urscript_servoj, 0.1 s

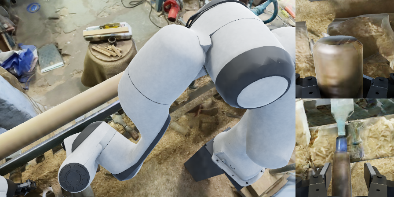R joints 33 25 33 -125 -60 138 75, 284 183 79, 40 -5 -92, -16 -99 -1, 42. L joints -30 -35 70 -169 57 140 128, 277 440 94, 0 0 -100, 11 99 0, 0. Camera 30 78 865, 37 -23 -90, -54 -84 -1
servoj([0.5711, 0.4313, 0.5783, -2.1808, -1.0429, 2.4086, 1.3162]) # right
rq_move(128) # right
servoj([-0.5217, -0.6163, 1.2274, -2.9416, 0.9953, 2.4361, 2.2376]) # left
rq_move(254) # left

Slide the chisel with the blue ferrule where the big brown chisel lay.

servoj([0.6114, 0.4819, 0.5528, -2.1338, -1.0822, 2.3633, 1.3578]) # right
servoj([-0.5220, -0.6192, 1.2288, -2.9417, 0.9991, 2.4339, 2.2369]) # left
rq_move(255) # left
